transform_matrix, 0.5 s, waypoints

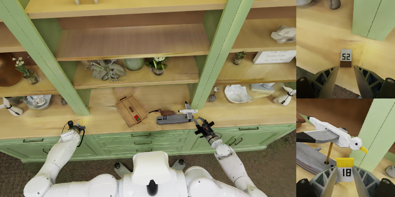R 456 -369 91, 92 28 -27, 36 -88 31, 29. L 474 531 54, 59 25 -76, 34 -94 -5, 28. Camera -85 4 1265, 54 -2 -84, -7 -100 -2
right matrix: 0.152 0.356 0.922 0.456 0.379 -0.883 0.278 -0.369 0.913 0.307 -0.269 0.091; gripper: 0.029
left matrix: 0.731 0.338 0.593 0.474 0.230 -0.940 0.253 0.531 0.643 -0.049 -0.765 0.054; gripper: 0.028

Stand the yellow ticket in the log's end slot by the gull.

right matrix: 0.182 0.111 0.977 0.466 0.088 -0.992 0.096 -0.346 0.979 0.068 -0.190 0.080; gripper: 0.000
left matrix: 0.731 0.338 0.592 0.474 0.230 -0.940 0.253 0.531 0.642 -0.049 -0.765 0.054; gripper: 0.030
